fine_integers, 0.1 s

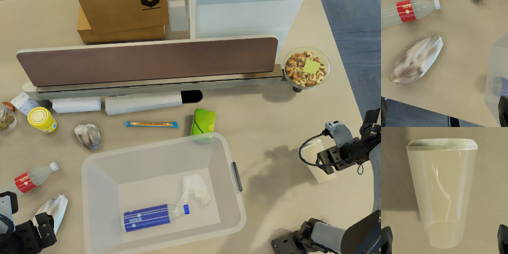R 194 -470 118, 16 1 -99, 3 -100 -1, 92. L 269 358 302, 46 1 -89, 1 -100 -1, 98. Camera 112 30 951, 37 -14 -92, -35 -94 0
19402,-46982,11830,-31202,-441,-2545,9234,26852,35767,30197,-30385,-27,-7385,9820

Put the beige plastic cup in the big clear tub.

19457,-46726,11312,-31230,-467,-2596,9364,26858,35762,30207,-30385,-24,-7393,9820
